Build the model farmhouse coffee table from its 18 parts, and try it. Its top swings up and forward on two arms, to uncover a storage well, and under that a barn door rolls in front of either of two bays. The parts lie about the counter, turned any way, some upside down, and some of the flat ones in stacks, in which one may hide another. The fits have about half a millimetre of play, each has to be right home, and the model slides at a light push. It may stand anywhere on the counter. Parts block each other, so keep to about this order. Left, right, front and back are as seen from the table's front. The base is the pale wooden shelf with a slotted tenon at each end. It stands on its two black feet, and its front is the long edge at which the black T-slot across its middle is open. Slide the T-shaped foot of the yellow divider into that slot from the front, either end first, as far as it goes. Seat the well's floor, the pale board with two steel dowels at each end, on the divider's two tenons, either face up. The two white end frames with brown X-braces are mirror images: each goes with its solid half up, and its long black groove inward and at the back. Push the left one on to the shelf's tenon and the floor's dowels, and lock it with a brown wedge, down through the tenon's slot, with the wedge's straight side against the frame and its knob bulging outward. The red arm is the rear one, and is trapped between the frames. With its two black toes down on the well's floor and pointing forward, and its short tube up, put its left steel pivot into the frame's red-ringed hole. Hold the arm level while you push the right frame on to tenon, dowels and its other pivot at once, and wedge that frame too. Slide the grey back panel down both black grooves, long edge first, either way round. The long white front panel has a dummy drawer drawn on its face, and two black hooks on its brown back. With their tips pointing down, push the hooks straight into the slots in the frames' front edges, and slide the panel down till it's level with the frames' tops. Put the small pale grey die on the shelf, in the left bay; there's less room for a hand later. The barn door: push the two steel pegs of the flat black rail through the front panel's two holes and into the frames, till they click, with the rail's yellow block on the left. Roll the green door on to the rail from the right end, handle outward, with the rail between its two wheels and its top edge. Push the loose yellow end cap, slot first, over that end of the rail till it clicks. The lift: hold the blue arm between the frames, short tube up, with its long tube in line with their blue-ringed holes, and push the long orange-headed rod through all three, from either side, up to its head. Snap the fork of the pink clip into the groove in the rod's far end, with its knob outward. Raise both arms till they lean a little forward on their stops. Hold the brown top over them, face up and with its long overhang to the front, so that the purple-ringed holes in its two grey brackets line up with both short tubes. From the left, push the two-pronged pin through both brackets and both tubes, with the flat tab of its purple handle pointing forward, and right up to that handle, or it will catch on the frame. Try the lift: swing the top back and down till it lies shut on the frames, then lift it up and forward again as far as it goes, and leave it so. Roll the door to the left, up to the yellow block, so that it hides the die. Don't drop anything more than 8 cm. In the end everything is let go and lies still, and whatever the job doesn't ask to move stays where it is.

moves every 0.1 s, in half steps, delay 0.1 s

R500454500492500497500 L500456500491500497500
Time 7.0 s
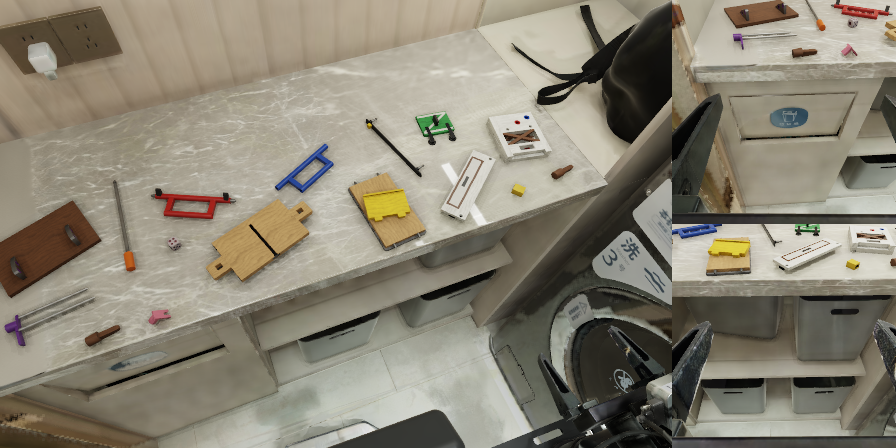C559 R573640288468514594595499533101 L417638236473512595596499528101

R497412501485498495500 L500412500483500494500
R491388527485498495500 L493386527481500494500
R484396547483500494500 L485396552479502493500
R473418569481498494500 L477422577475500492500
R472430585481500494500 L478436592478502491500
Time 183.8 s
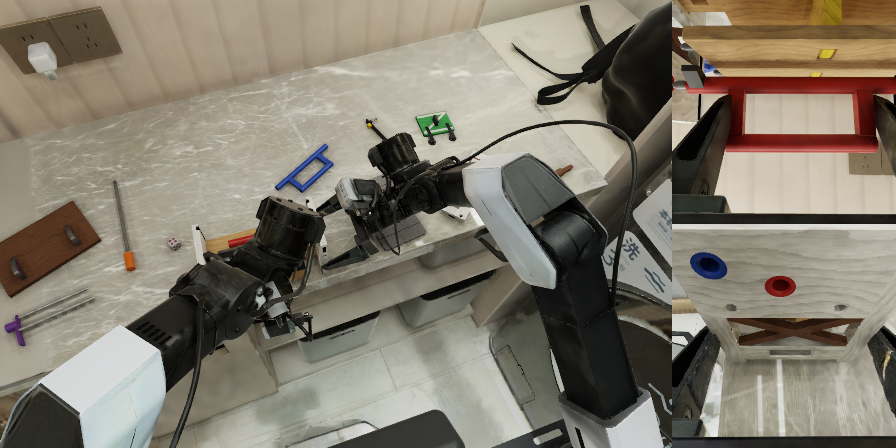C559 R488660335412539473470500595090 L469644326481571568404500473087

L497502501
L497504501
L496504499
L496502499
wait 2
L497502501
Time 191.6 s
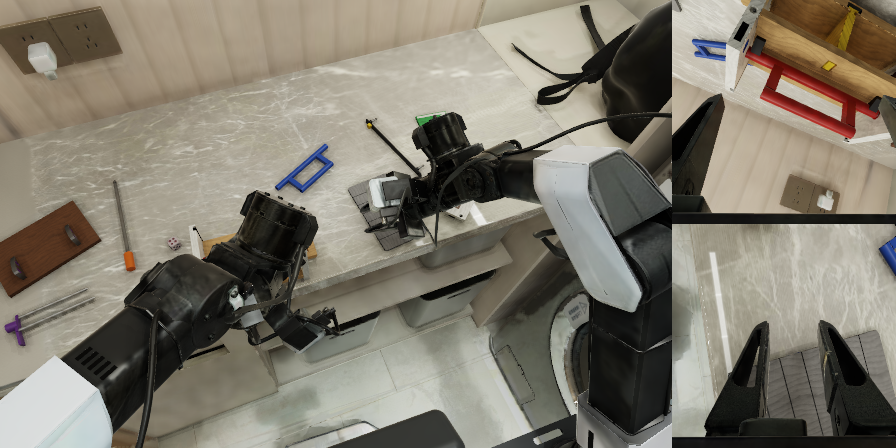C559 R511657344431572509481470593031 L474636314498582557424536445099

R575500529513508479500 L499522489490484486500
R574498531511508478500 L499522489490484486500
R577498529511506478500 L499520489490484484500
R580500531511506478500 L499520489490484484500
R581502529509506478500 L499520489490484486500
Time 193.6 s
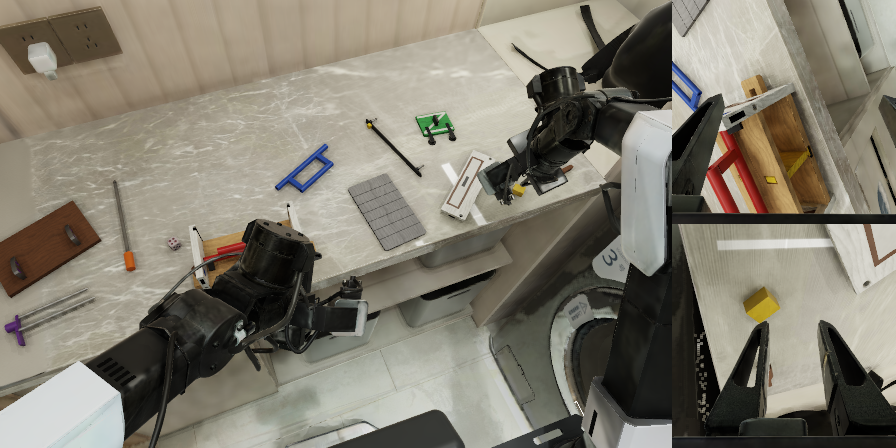C559 R581659370507594534456472585031 L489645308532582548488554417099

R566504517496502473500 L487512496496496505500
R558506515495502477500 L488510498496496505500
R549506510494500479500 L489510496496498505500
R541504509494500479500 L489512496496498505500
R536504506494502481500 L489512496496498505500
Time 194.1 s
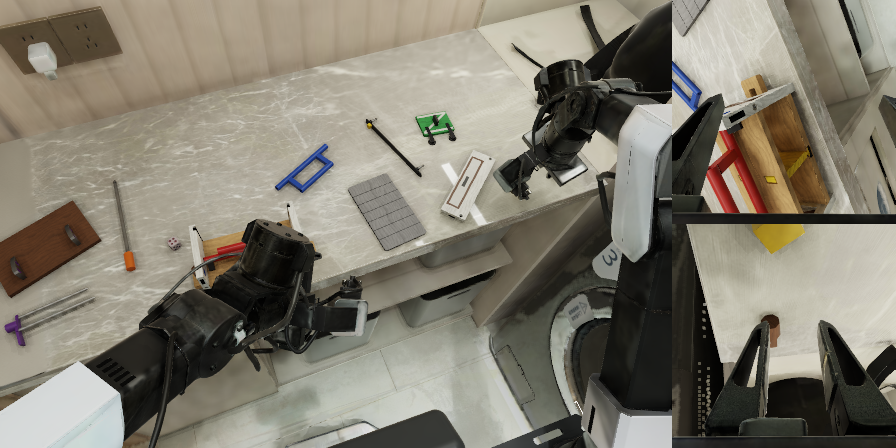C559 R593660374527591532451485586031 L489645308532582548488554416099

R530504504494502485500 L489512496496498505500
R527504502495502490500 L487512496496498505500
R525502502494500487500 L487512496496498505500
R527502502493500483500 L491510497
R524502504492500480500 L491510497
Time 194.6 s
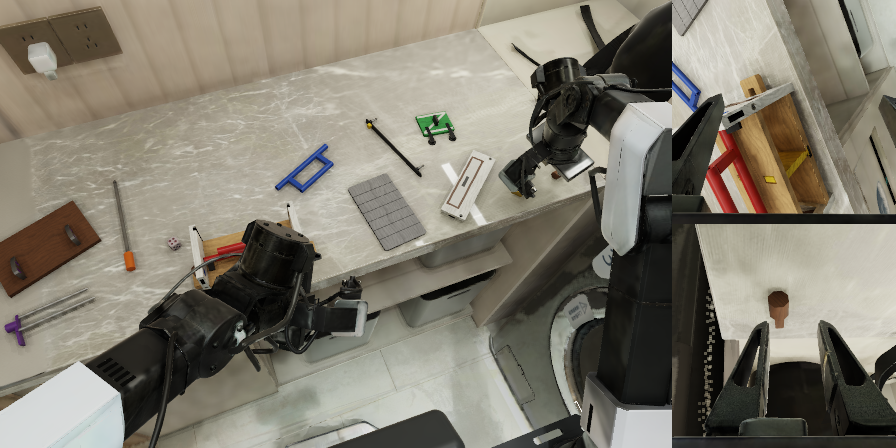C559 R598660375538588529450494586031 L489646308532582548488554416099

R522504503492500480500 L490510499
R512504502495500490500 L490508499
R507504498 L490508499
R508500496 L491508497
R508500496 L491508497
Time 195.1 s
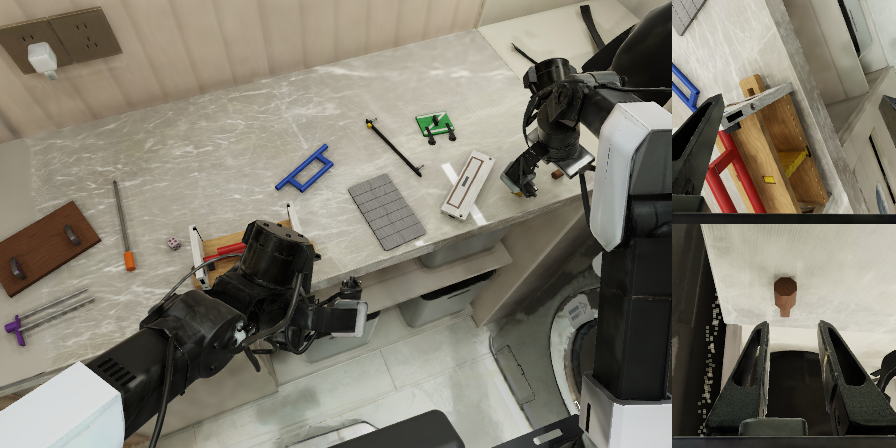C559 R600660376545585526449500586031 L489646307532582548488553416099

R508500496 L490508499
R508502496 L490508499
R508502496 L490508499
R508502494 L490508499
R508502494 L490508499
R508502496 L492506497
R508500496 L494504498
R508500496 L496504499
R508500496 L498504499
R507500498
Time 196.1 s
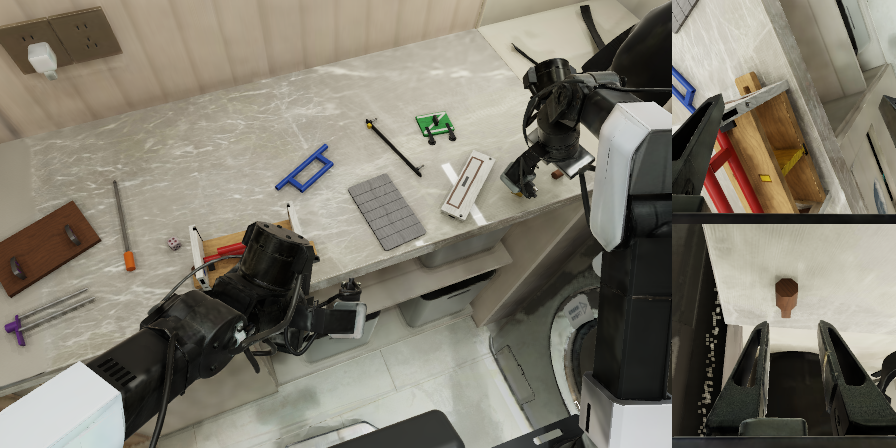C559 R600660376545585526449501586031 L488647307531583547487552416099

R507502498
R508500496
R508502496
R508500496
R516516497
R523532499
R524538497497502497500
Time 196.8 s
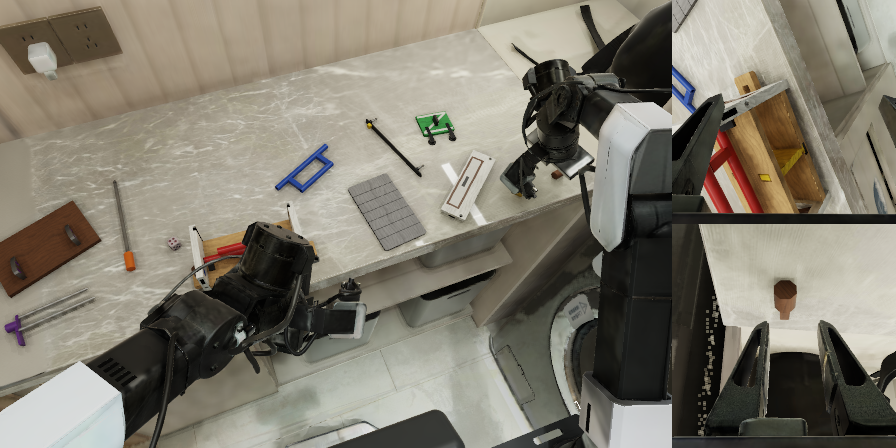C559 R600662377545585527448500586031 L488647307531583547487552416099

R527538496
R520530496
R520524496
R516512497
R514506496
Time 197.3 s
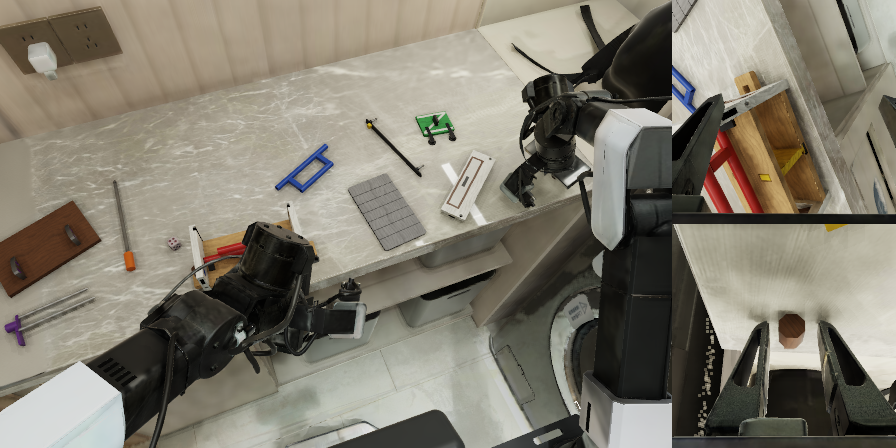C559 R602668377546585526449501586031 L488647307531583547487552416099

R511502497
R511502497
R512504496498502499469
R512502496498502499469
R511502497498502499484
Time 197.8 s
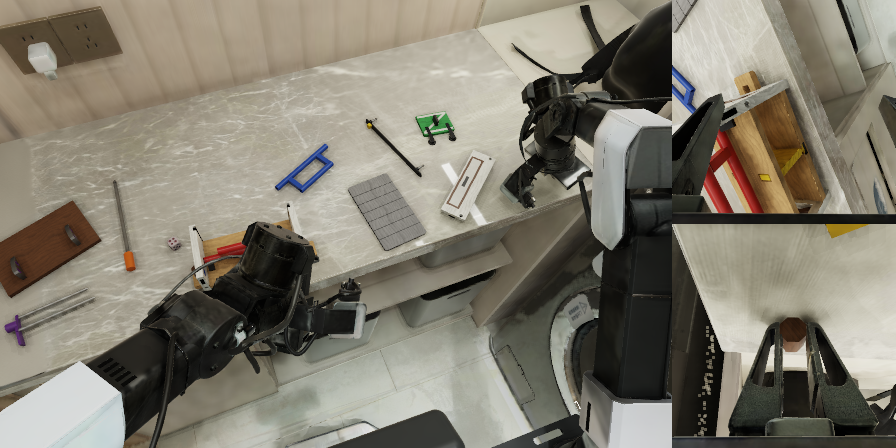C559 R602668377546585526449502586014 L488647307531583547487552416099

R511502497498502499487
R512502496498502499487
R512502496498502499487
R512492496
R512482496
R511466497
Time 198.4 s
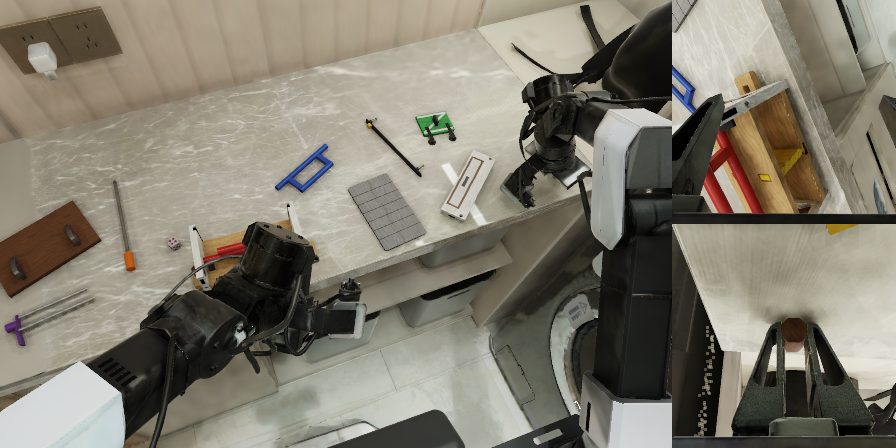C559 R602668377546585525449502586014 L488647307531583547487552416099

R511456497
R511452499
R511454497
R513472498
R513490498
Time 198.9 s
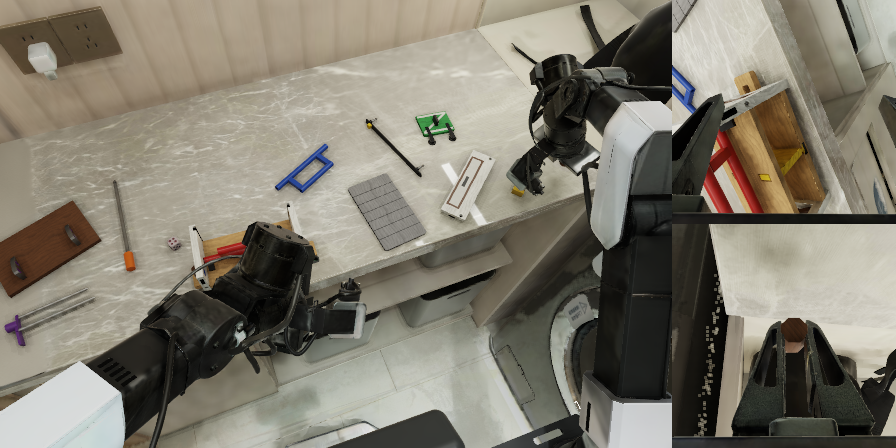C559 R602657377546585526449501586014 L488647307531583547487552416099

R512498496
R512500496
R512502496
R513502494
R512502496
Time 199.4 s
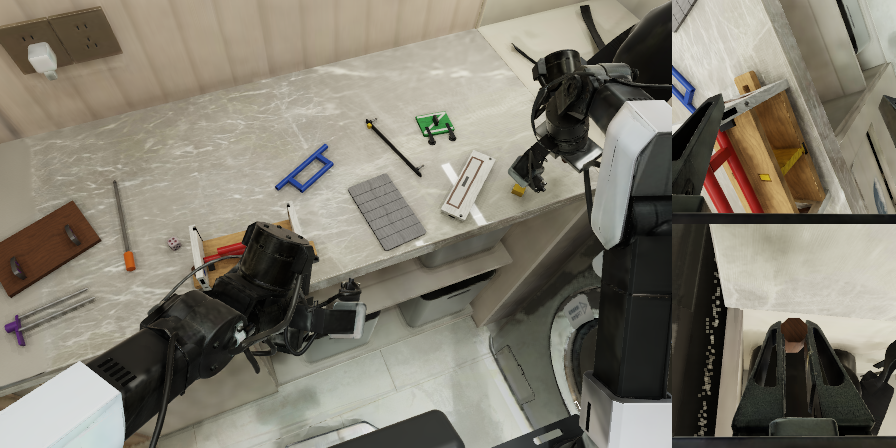C559 R602657377546585526449501586014 L488647307531583547488552416099

R512502496
R512500496
R512502496
R512502496
R512500496
R512500496
R494500492504502514490 L494496475505492491500
R477498486511502531490 L487494449511486480500
R459490478511502537490 L489494456508492488500
R450484473507504536490 L499494479
R468492481504502520490 L505496497
R464496482503500518490 L505500497
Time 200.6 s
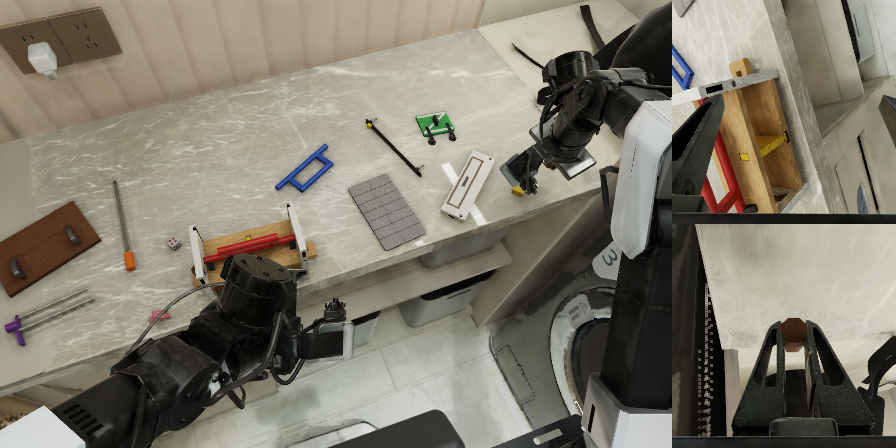C559 R591656373521592532451482585014 L485645301533578554497557418099

R447494476502502526490 L505500497
R449492475501500523490 L505500497
R451490477499500521490 L505500497
R443492475498502525490 L505500497
R435492472498500525490
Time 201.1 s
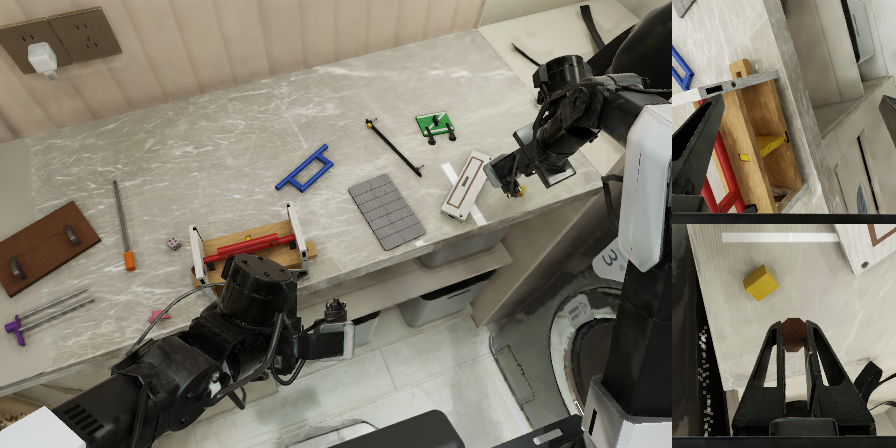C559 R577655368501595532457471586014 L486645301533578553497557418099

R438490471497500522490
R438492471497500522490
R435492472497500522490
R463494484498500512490
R463494484496500511490
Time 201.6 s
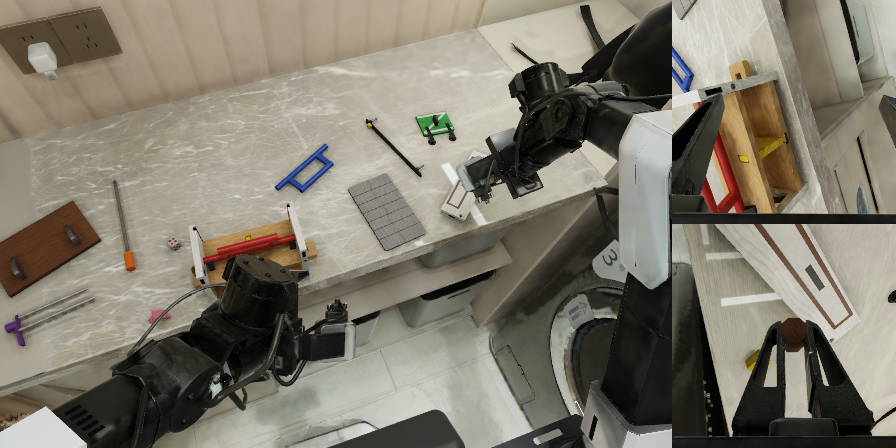C559 R560654362483594530462466586014 L486645301534578553497557418099

R450494479494502517490
R435492472494500519490
R463494484496500511490
R463494484496498511490
R450494479494500517490
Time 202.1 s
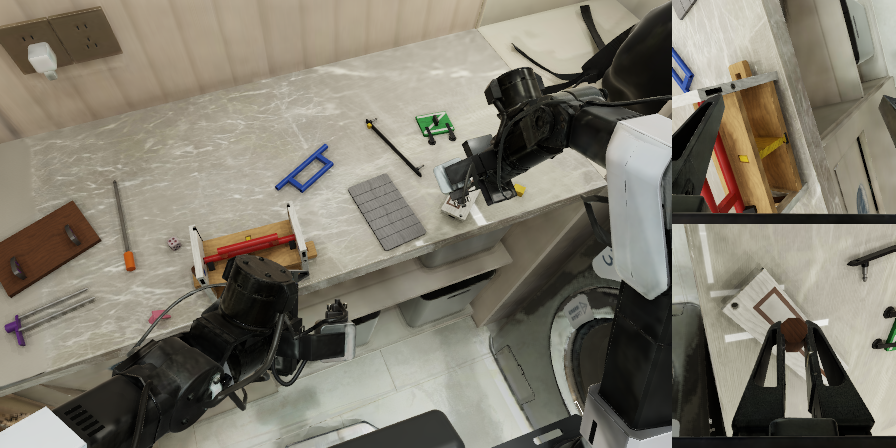C559 R548652357471592526468465588014 L486645301534578553497557418099

R435492474493500521490
R463496484496500511490
R463498484494498511490
R448496479491500516490
R434496476490498518490
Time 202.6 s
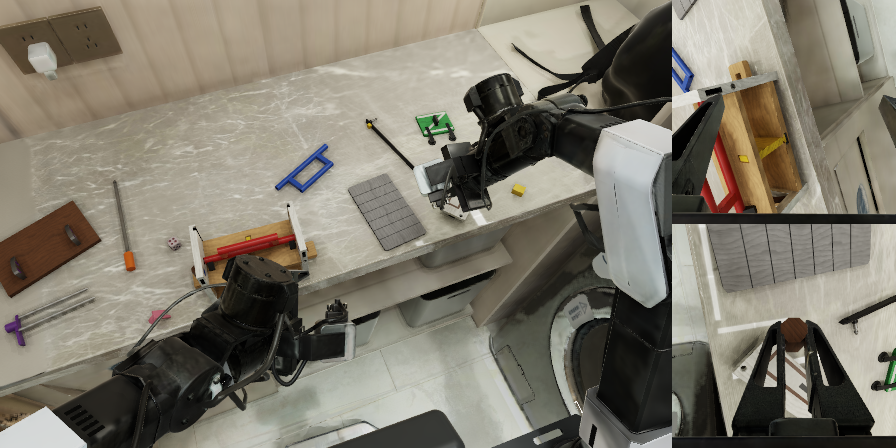C559 R534651352457588520473466590014 L486645301534578553497557418099

R463500486494498511490
R463500486492498510490
R449498483489500515490
R434496478489498520490
R462498487494498511490
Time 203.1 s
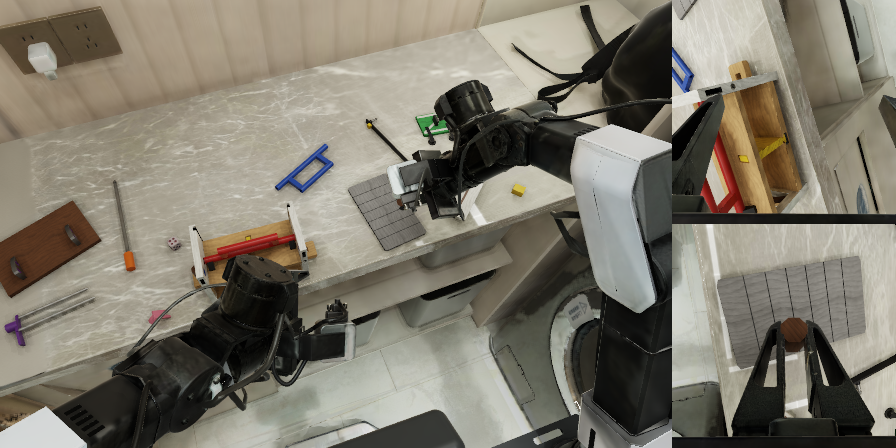C559 R519649347444582513476469592014 L486645301534578553497557418099

R463500486492498510490
R447500481484498516490
R436500477483496520490
R435502479483496520490
R435502479480496521490
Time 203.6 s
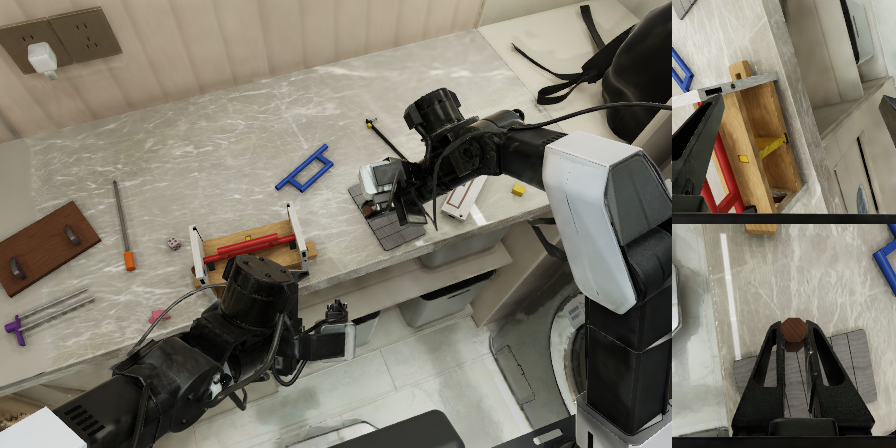C559 R505649341432574501477478595014 L486645301534578553497557418099

R448502485484496516490
R456504488482494515490
R456502488479494518490
R465506493483496513490
R473510493481494513490
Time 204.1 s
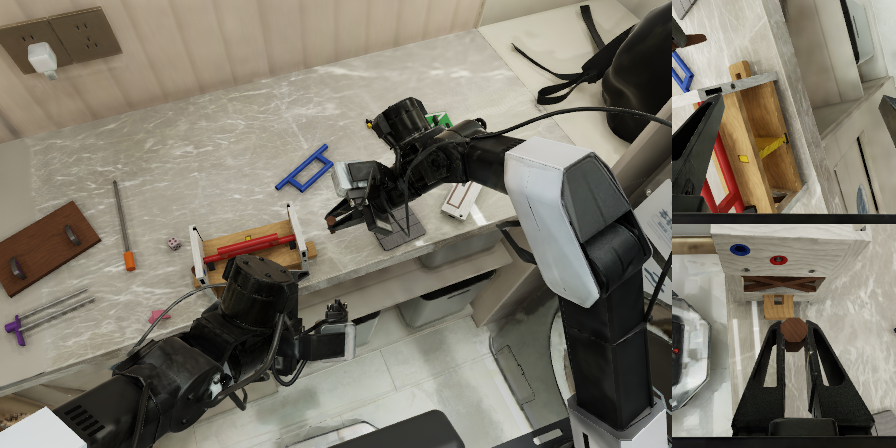C559 R492649336422561486475490596014 L486645301534578553497557418099

R478508495480494515490
R484512497482496511490
R487512500487498506490
R491510503
R491510501
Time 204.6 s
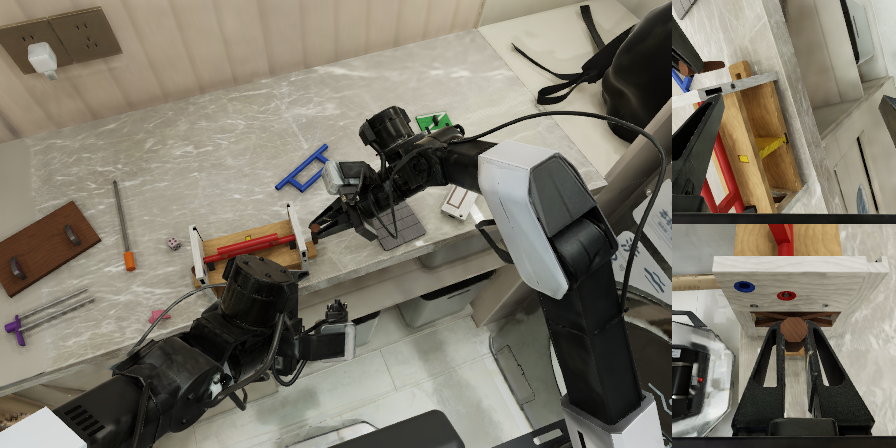C559 R487650334418552475471500596014 L486645301534578553497557418099

R492510499
R494512500497500501490
R496510501
R501508504
R503504503
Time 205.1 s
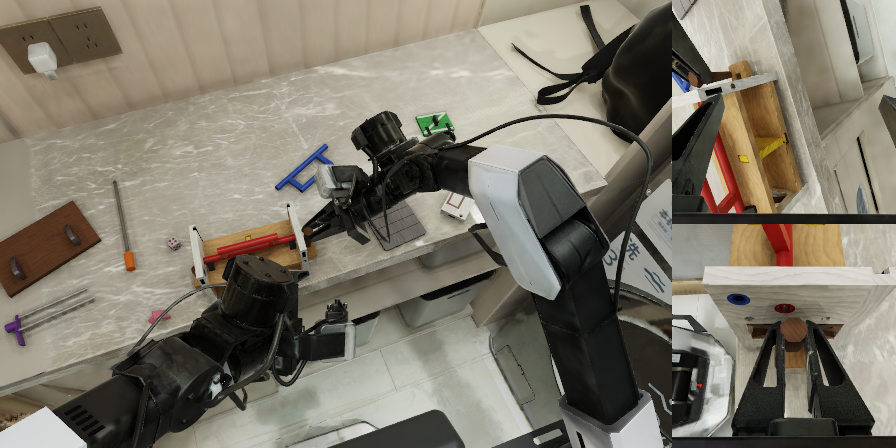C559 R484652333418551474470500595015 L486645301534578553497557418099

R504502506
R504502506
R504504506
R505504504
R505502504
R504502506
R504502506
R505502504
R505502504
R505502504
R504502506
R503506505499502502490
R498510506499502504490
R501508504
